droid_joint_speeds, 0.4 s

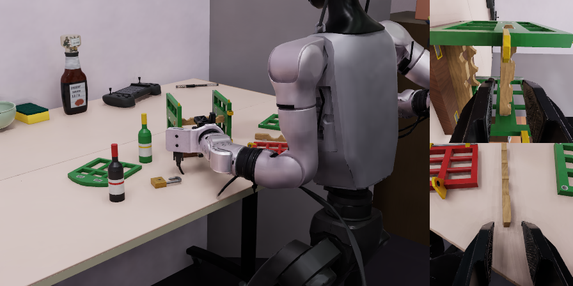R joints 42 -26 -21 -28 17 4 44, 152 -210 21, 76 43 -49, 50 -86 2, 27. L joints -2 -1 13 -9 -93 43 2, 312 75 79, 86 -50 0, 0 1 100, 26. Camera -585 954 466, 66 -68 -32, -72 -69 0

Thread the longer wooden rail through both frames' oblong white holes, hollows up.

[-0.11, 0.01, 0.09, 0.03, -0.06, 0.06, -0.06, 0.66, 0.00, 0.00, 0.00, 0.00, 0.00, 0.00, 0.00, 0.70]
